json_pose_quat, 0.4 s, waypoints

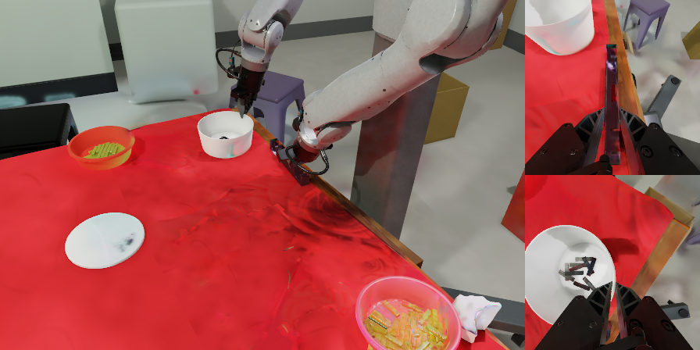R 181 -390 67, 17 -11 -98, -86 -50 -10, 3. L 154 -147 24, -5 -53 -85, -100 9 0, 21. Camera 682 623 683, -39 -70 -59, -87 49 0
{"right": {"position": [0.181, -0.390, 0.067], "rotation": [0.003, 0.859, -0.502, 0.101], "gripper": 0.003}, "left": {"position": [0.154, -0.147, 0.024], "rotation": [0.206, 0.647, -0.711, 0.187], "gripper": 0.021}}

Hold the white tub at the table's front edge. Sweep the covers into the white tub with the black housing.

{"right": {"position": [0.181, -0.389, 0.091], "rotation": [0.000, 0.858, -0.503, 0.105], "gripper": 0.040}, "left": {"position": [0.157, -0.140, 0.047], "rotation": [0.206, 0.648, -0.709, 0.188], "gripper": 0.050}}
